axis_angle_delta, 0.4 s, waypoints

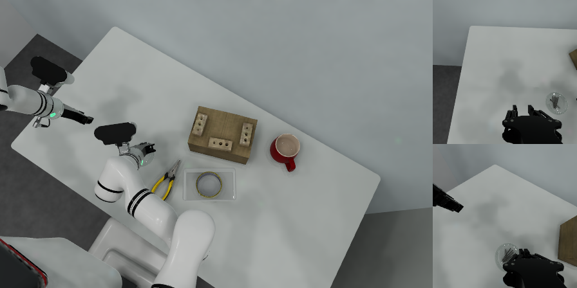R 373 96 105, 40 27 -87, 62 -78 4, 4. L 354 285 158, 25 0 -97, 0 -100 0, 29. Camera 258 -222 986, 25 13 -96, 49 -87 1

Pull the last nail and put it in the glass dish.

right position: -1.0 1.4 -3.6; rotation: -0.35 0.72 0.60 6.0; gripper: 0.0
left position: 0.0 0.0 0.0; rotation: -0.25 -0.50 0.83 0.1; gripper: 2.9
